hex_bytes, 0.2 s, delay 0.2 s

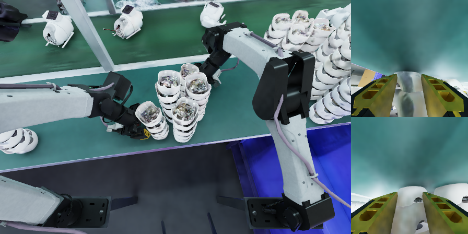R 64 521 384, -52 83 -21, 36 -1 -93, 45. L -105 527 213, 55 84 -1, 3 0 100, 45. Camera 549, -1 90 43, 100 1 0

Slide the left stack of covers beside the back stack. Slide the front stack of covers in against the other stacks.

8028078007FB80580B8668027FB8017FC805806857
